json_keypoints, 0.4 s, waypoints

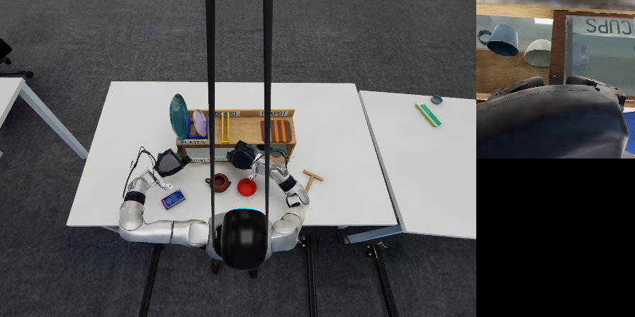R 358 5 168, 76 2 -64, -8 100 -6, 26, tips -20 63 119, -20 104 119, -53 46 56. L 274 244 180, 46 -8 -89, 40 -87 28, 37, tips 9 61 124, 14 113 123, 51 52 62. Camera -139 14 1049, 46 0 -89, 4 -100 2
{"right": {"points": [266.0, 2.2, 245.2, 359.6, -18.1, 169.1, 356.0, 28.1, 166.6], "thumb": [-19.6, 63.1, 118.8], "index": [-19.9, 103.9, 118.7], "middle": [-52.7, 46.4, 55.8]}, "left": {"points": [219.8, 253.1, 286.3, 285.8, 219.1, 187.9, 263.2, 268.7, 171.9], "thumb": [9.2, 60.9, 124.4], "index": [14.2, 112.8, 122.8], "middle": [50.8, 52.1, 61.8]}}

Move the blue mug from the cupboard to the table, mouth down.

{"right": {"points": [263.0, 3.8, 247.9, 357.4, -25.5, 172.7, 352.4, 38.3, 169.0], "thumb": [-20.3, 58.0, 119.6], "index": [-20.7, 106.8, 119.2]}, "left": {"points": [220.3, 253.1, 286.6, 286.9, 215.4, 188.7, 261.0, 271.5, 170.6], "thumb": [9.0, 61.7, 124.3], "index": [13.8, 111.2, 122.5]}}
